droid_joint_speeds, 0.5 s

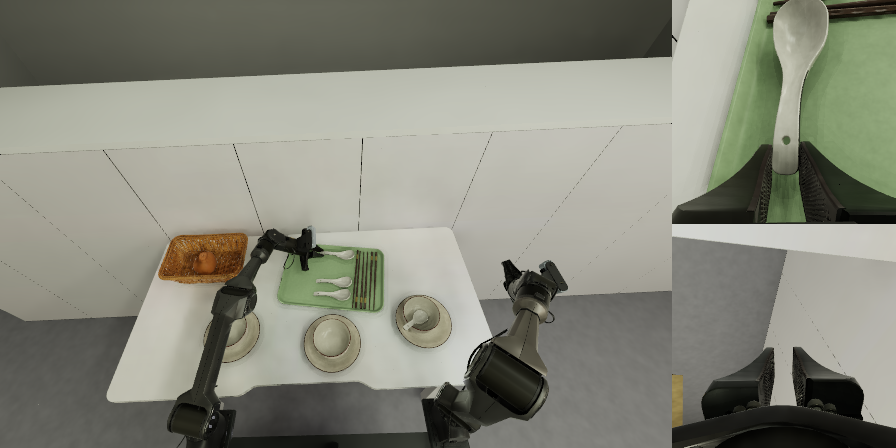R joints -41 79 -56 2 40 37, 263 -537 211, 38 -32 -87, 92 23 32, 14. L joints -12 162 -142 -51 60 105, 553 20 32, 16 -74 -66, -97 2 -26, 15. Camera -115 -40 987, 65 0 -76, -4 -100 -3

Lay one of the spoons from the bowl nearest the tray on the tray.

[0.00, 0.00, 0.00, 0.00, 0.00, 0.00, 0.87, 0.00, 0.02, -0.04, 0.01, 0.01, -0.02, 1.00]
